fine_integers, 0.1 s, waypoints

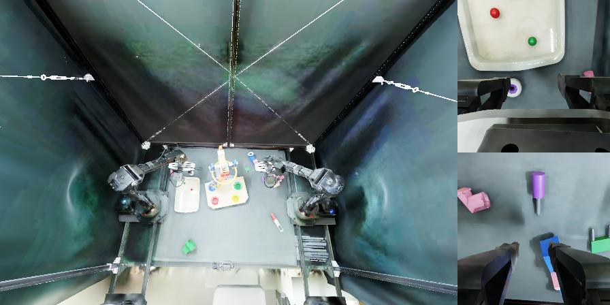R 241 -235 60, 10 1 -99, -12 99 0, 29. L 202 282 67, -17 6 -98, 6 100 6, 56. Camera -218 19 1240, 44 -2 -90, 1 -100 2
24117,-23527,6018,-1800,30314,72,2901,20195,28179,6745,-787,-29645,-901,5587

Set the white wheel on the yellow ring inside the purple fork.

23848,-23762,5511,-1756,30491,-47,2942,20465,27848,6097,-472,-29217,-663,5647
